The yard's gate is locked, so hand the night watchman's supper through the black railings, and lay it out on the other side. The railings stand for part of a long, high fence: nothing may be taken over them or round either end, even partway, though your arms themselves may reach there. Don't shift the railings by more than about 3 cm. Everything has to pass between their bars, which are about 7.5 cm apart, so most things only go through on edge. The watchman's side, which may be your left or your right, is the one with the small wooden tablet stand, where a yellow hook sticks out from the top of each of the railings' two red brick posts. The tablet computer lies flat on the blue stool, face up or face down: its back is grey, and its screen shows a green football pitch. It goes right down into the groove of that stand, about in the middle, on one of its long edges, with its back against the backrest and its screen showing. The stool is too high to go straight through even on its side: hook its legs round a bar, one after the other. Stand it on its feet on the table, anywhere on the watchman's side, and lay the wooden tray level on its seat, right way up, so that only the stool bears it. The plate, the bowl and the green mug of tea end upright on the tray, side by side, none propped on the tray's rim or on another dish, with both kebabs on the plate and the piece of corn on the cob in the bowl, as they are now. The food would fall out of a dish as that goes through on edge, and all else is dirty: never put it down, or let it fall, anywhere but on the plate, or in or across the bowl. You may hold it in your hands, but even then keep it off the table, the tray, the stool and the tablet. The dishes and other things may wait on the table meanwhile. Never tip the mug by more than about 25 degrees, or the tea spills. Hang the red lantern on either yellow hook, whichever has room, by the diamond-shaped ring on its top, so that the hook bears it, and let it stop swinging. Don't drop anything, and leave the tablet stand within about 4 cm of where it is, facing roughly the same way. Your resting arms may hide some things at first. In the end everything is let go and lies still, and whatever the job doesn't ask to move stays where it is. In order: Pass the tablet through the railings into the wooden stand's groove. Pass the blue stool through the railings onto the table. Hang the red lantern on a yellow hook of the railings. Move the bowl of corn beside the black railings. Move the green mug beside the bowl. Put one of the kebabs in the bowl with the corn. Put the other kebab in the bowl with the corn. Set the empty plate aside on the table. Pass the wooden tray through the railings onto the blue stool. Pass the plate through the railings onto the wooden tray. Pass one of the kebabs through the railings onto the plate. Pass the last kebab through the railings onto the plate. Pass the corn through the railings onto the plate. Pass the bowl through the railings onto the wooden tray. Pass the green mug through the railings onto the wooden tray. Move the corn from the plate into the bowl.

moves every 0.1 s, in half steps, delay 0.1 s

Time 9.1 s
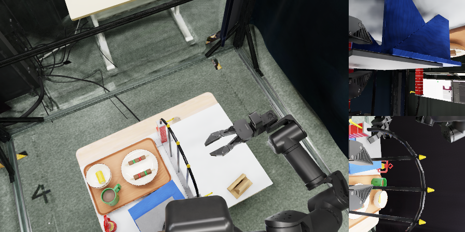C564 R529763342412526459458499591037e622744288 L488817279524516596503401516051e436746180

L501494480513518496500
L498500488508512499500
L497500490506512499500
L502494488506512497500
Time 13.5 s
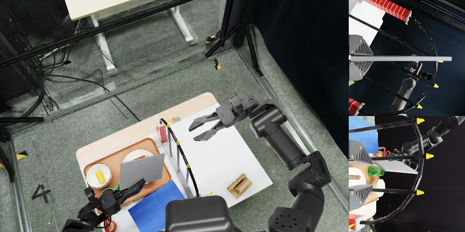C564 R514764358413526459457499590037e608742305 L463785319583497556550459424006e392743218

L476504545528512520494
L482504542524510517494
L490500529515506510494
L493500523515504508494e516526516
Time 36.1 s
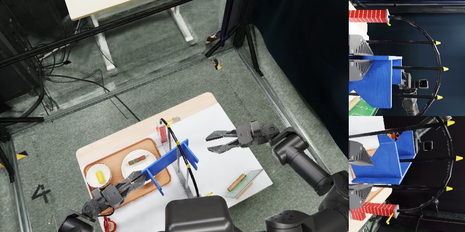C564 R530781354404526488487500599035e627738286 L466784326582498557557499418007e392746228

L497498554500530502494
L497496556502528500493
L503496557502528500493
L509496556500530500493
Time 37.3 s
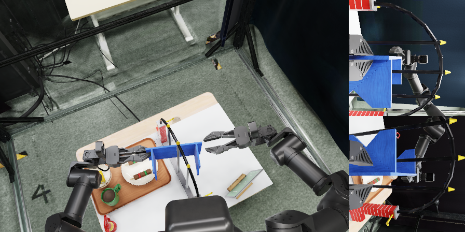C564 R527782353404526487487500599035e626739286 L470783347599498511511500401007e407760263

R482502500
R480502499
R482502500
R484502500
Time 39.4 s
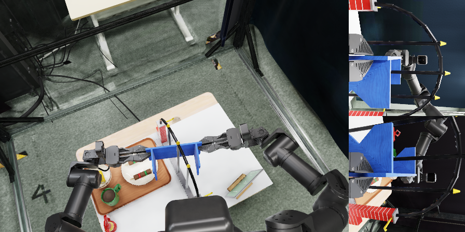C564 R520784352404527488487500599007e624741287 L470783347599498511511499401015e407760263

R500494502 L494504497500500502508
R500494502 L478506497
R500494502 L460506495
R500494502 L452506496
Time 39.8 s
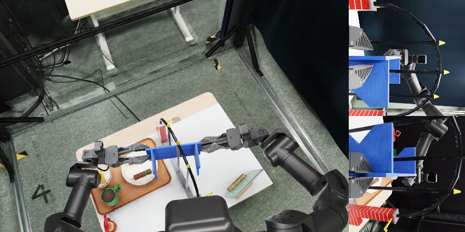C564 R520784352404527488487500599007e624741287 L469782347599498511511500401028e406760263

R500494502 L452506496
R509500495502506500494 L461508489501502506512
R517504490502512500494 L470510484502506512512
R530510474500520500494 L476520469507514521510
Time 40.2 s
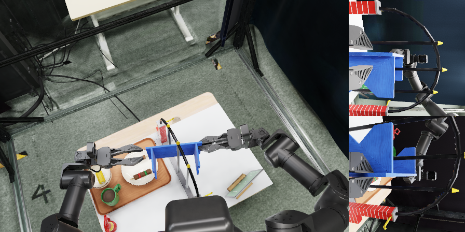C564 R521783352404526491490499600007e626740286 L461783345600500509509500400033e404758263

R537512465498528502494 L478530453508518529500
R545518449498528500494 L479538443510522532500
R546522441498528500494 L478540439512524532500
R547526438498528500494 L480542441512524530500
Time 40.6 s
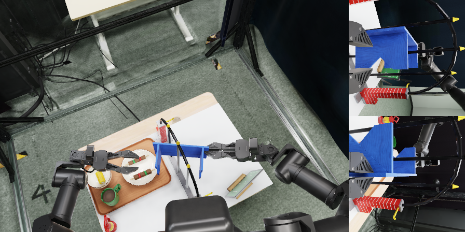C564 R529785347404525511511498599007e635732276 L457789335598520497495508400040e400754262

R545530433496526499494 L475540442514524528500
R541530433496526499494 L473540444515526526500e479474503
R539528434496526499494 L471540444515528526500e479470505
R528520439496526499494 L465540447514530528500
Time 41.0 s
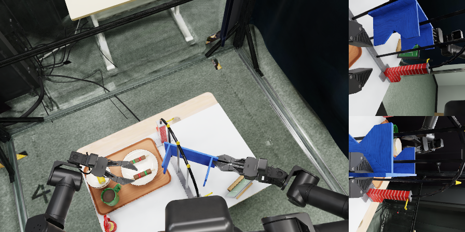C564 R538789337409525532532498595007e641721270 L453797324591539483475516404040e396750261

R517512446496526499494 L465536447513530526500
R512502471498518502494 L462532453513530524500
R513502494498512502494 L460532452513530524500
R518500529500500500494 L458528454513530522500e483472504
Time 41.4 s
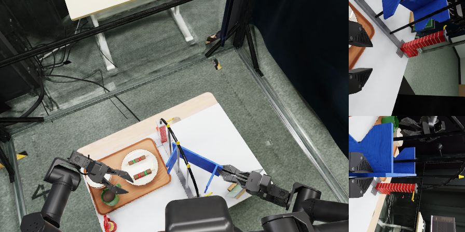C564 R542791330415526546547499588007e642717268 L447804314577557470452518414040e394747262

R518500547500488500494 L456526454513532522500e481468506
R521494569504486501494 L451526455513532524500
R519494573504486501494 L451524457511532522500
R518496575502486500494 L447520461509532521500
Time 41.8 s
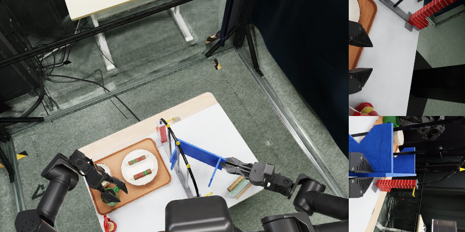C564 R546792339412527539541500591007e641719269 L438809305559571460432517429040e391742262

R518494577502486500494 L448516463510532519500e485472506
R516492579504488501494 L450512467508530519500e483466508
R516492579504490501494 L450510469506528519500
R514494578504492501494 L457510472506524515500
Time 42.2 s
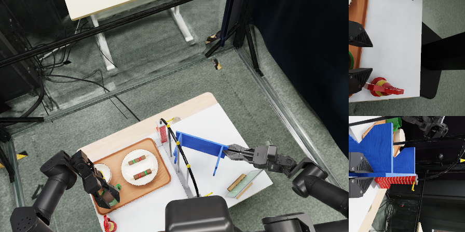C564 R549792353408527529531500595007e638726272 L429812298539580454416511447040e389738263

R514494580504494503494e469556524 L459508474504522515500
R515496569506496499494e471548520 L463508477502520514500
R518498559511500495494 L468508482502518512500e489474507
R524506535522502489494 L472508482503514508500e489470507
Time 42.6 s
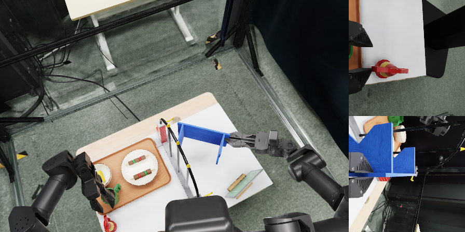C564 R552792366407527526526497596007e633735276 L423814294524584452408504461040e388736263

R526512520528506486494 L472506484503512508500
R528516506532506484494 L482508486501508508500
R526518499534506484494 L489510489501504506500
R526514499534506484494 L493506493
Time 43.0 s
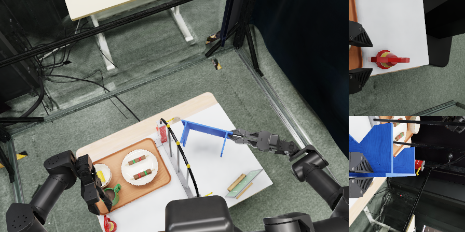C564 R557794370411530535528474592007e632737276 L419816292517586452405500468040e386733263

R522512501534506486494 L495502493e497486508
R518510500536504487494 L494500497e497484510
R516508500536504489494 L490500497
R516506500536504489494 L492502497
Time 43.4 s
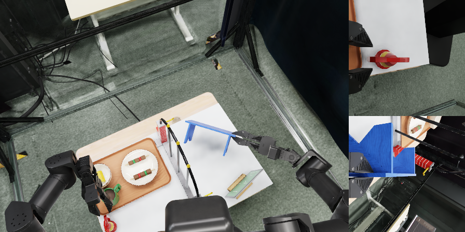C564 R561797371416529546527448581007e632739274 L419816291516587453405500468040e386731264

R516506500538502489494 L492502497
R514506500538502491494 L492500497
R514506502536502491494 L492500497
R514504502536500491494 L492500497e499488508
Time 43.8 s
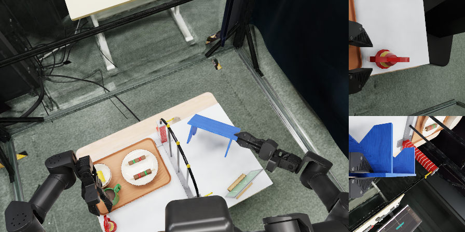C564 R564798370419522554522426564007e630743274 L419816291516587453405500468040e386731264

R514502502538500491494 L494502497e499486510
R512502504538500491494 L490500499
R512502504538498491494 L492500497
R510506503538498491494 L492500497
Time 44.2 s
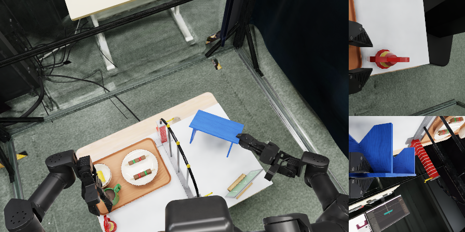C564 R567800370420514558514410542007e626746275 L419816291516587453405500468040e386729265

R509506505538498491494 L492502497
R508512503536496491494 L494502497
R508516501536494489494 L494502497
R504520499528496490494 L494500497
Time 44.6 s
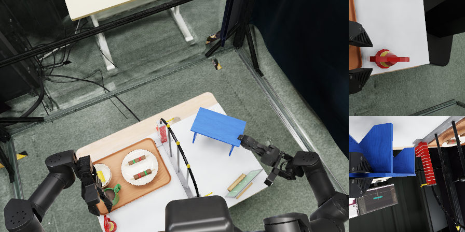C564 R569803369418505557505402517007e623749278 L419816291516587453405500468040e386729265

R502520498519498492494 L494500497e499490508
R500516498513498496494 L494502497e499488508
R498514500508498497494 L490500499
R500512500506498499494 L492500497
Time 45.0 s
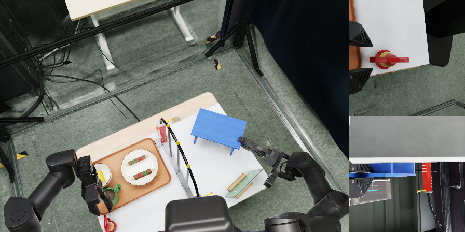C564 R570806369417502556500400504007e621750280 L419816291516587453405500468040e385728266

R500512500506500499494 L492500497
R498512502 L492502497
R498514500504500501494 L492502497
R498510500 L492502497
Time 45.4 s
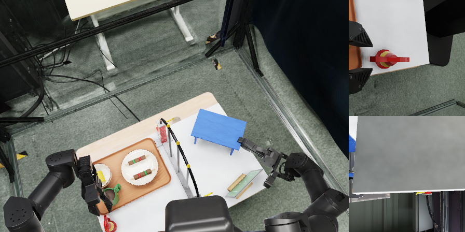C564 R570809369417501556499400500007e619751281 L419816291516587453405500468040e385727266

L494502497
L494502497
L496500497
L496500497
L494500497
L496500497
L496500497
L496500497
L496500497
L496500497
hold
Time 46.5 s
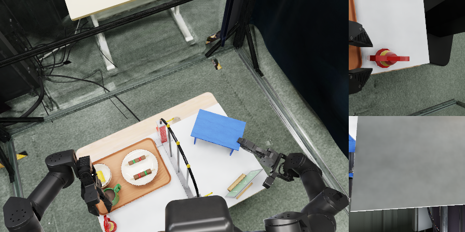C564 R569810369417501556499400500007e618752282 L419816291516587453405500468040e385727266

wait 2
R500508498 L501514494498502500500
R501514496 L504526486
R499520496 L509536479
R498520498500498500494 L509536477500502500500
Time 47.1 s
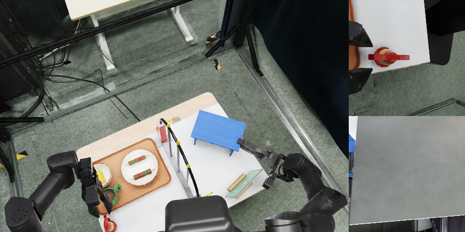C564 R570811368417501556499400499007e617752283 L419819289515586452405499469040e386728266

R498520498 L511534481
R498518500 L512530483
R500510500500500500526 L509518491500502498460
R500504500500500500526 L504506497500502498460
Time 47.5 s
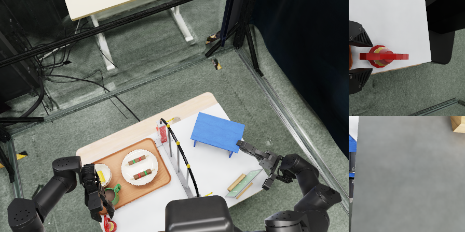C564 R569815368416500555499400499008e613754286 L420826285514586452405499470035e386730265

R502504498500500498522 L504500503500500498469
R503508496498500498509 L502500502500500500489
R516508486 L504500501500500500488
R531508476 L504502501500500500488
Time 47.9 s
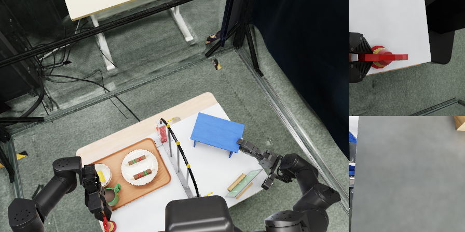C564 R569814368416499555500400498031e613753287 L420826285514586452405499470012e386730265

R547510466493498495509 L504484503
R551510464489498492509 L504466503500498500490
R536502470482498484507 L523458511498486502490
R517498478475496475500 L542458520496474503490
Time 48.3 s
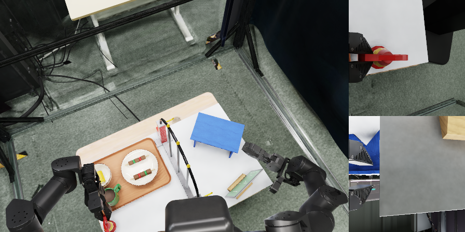C564 R577814364416504555497400503038e618750284 L421822286515586451405498467012e385729264

R505486476473492474500 L557470526495468505490
R497486475471492474500 L559482528495466505490
R489484474469492476500 L565488531496468503490
R486484472469490478500 L564492535496466503490
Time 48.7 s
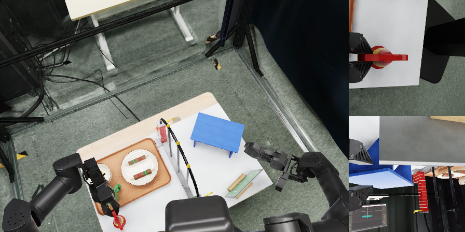C564 R577811361418529549480405522039e630741276 L432817290523585452416493446012e384727263

R482486469466488479500 L568494537496466501490
R480486471466488481500 L568496537496466501490
R474484470466488483500 L568496537498466500490
R470484468466488485500 L568498537500466500490
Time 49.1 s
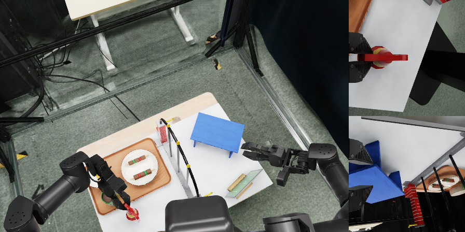C564 R572808356420550534466416542039e635733276 L444816298533584457433488427012e385728264

R466486463465488489500 L564498537500464498490
R463488463463490493500 L566498537500464498490
R459492462462492495500 L560500538502464498490
R457494462462494495500 L562498536504466499490e505514495
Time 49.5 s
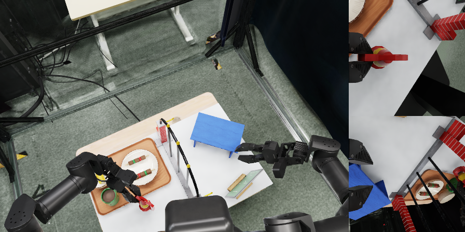C564 R565804350421560514458431560039e635730278 L456816306543584467455489411012e385728264

R451496459462496499500 L556498534504468499490e503516494
R447498459462498501500 L556496532506468497490
R443504458462502501500 L548498531506470499490
R439504456463504503500 L545498528506472501490
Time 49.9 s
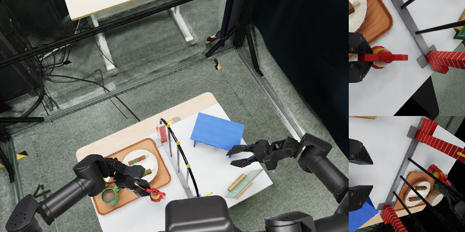C564 R555803344421562497458450576039e634731280 L466816313550585482479492403012e386730264

R437508455465506505500 L541496526506476501490
R437512459465510505500 L540494521506480499490
R441516460467512504500 L534496521506482501490
R442516462471512502500 L530498520506482501490
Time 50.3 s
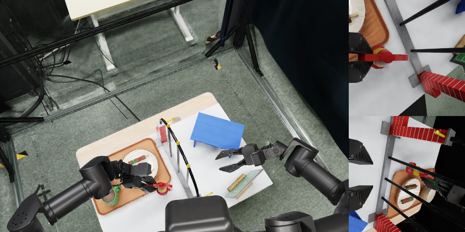C564 R542803338418556489467469589039e633733279 L473816318551586495497496400012e386731264

R446516467475512503500 L528496516506486499490
R450516469477512503500 L525496511504490501490
R455520474480512501500 L521496509502494500490
R457520474482512502500e491524489 L521496509502496498490
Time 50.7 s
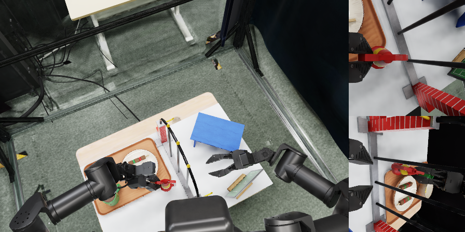C564 R531806334416553489477483596039e633735279 L477816321550587502506499400012e387733265

R460518479484510502500e491524489 L511498508
R466514481488508502500 L508496503
R481508487494504501500 L506496501
R486510486492504499500 L506498501
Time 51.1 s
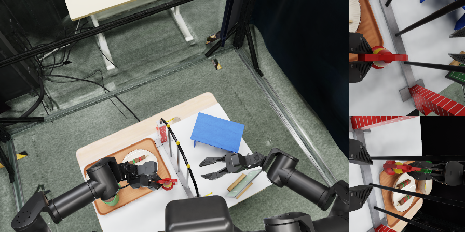C564 R524808332414551491485491598039e631739277 L478816322550587503508499400012e388734266

R485512490492506499500 L504498503
R484510486494504501500 L504498503
R486510486494502499500 L504498503
R487512488494502499500 L504498503
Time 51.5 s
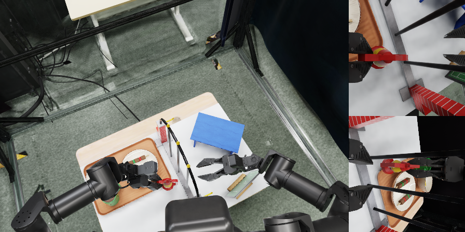C564 R521810331414551493489495599039e630740277 L478816322550587503508499400012e388734266

R487508490 L504498503
R489508491496500499500 L504498503
R491510491494500499500 L504498503
R493506493
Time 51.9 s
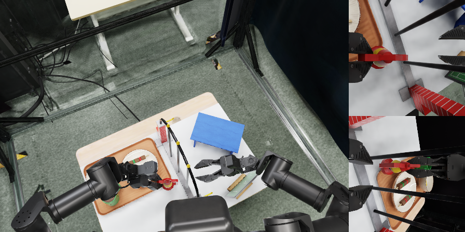C564 R519811331414551493491498600039e629741277 L479816322550586503508499400012e388734266

R497504494
R501504494
R501504494
R501504494
R503504492
R503504492
R503504492
R503504492
R503504492
R503504494
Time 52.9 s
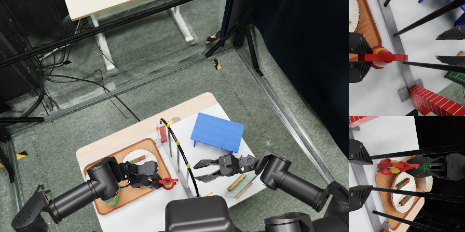C564 R518811330414550493491499600039e629742277 L479816322550586503508499400012e388734266

R503502496
hold
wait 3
R488508498 L512502504
R476514497 L523502509
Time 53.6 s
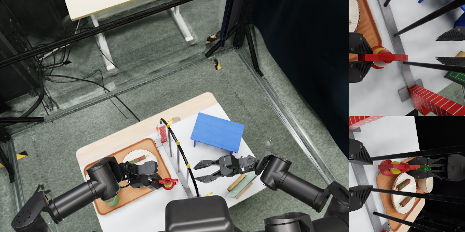C564 R518812330414550492490499600039e629742277 L479816322550586503508499400012e388734267

R470516498 L533500512
R470514500 L534498519
R474514501 L532498518
R478510501 L526498518
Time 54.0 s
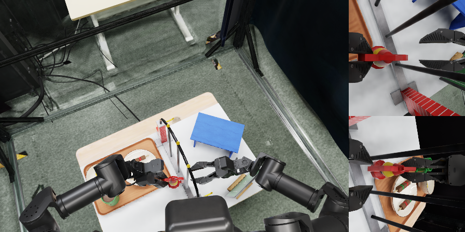C564 R513815329414550492490499599039e626746278 L486816324551586503508499400012e392737271

R488506502 L515500510
R490504503 L513498510
R490506503 L513500510
R490504503 L513498510
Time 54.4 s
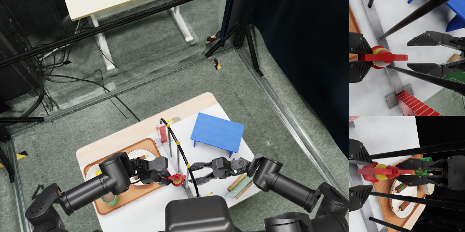C564 R511816329414550492490499599039e624747278 L490816326551586503508499400012e394739274

R494502503 L511500508
R497500504 L511500508
R497500504 L509498505
R497500504 L507498507
